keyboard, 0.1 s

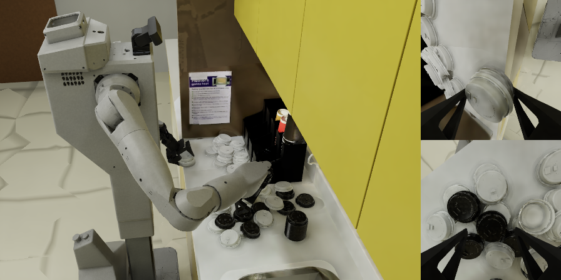R 132 1230 1327, -32 94 15, 44 1 90, 89. L -121 1284 1713, 54 84 9, -83 55 -11, 83. Camera 1305, 0 56 83, 100 0 0

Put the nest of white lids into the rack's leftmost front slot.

L> x8
